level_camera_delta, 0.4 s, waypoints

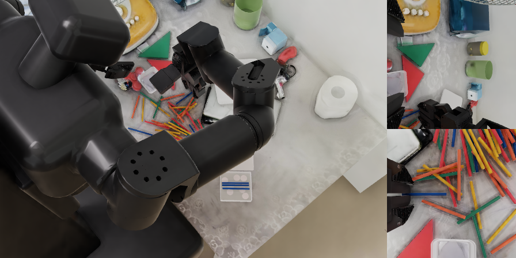R -1 1292 619, 0 100 0, -63 0 78, 4. L -183 1170 678, 69 58 43, 54 -3 -84, 82. Camera 1307, 0 93 36, 100 0 0

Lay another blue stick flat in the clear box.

R506453485500499500496
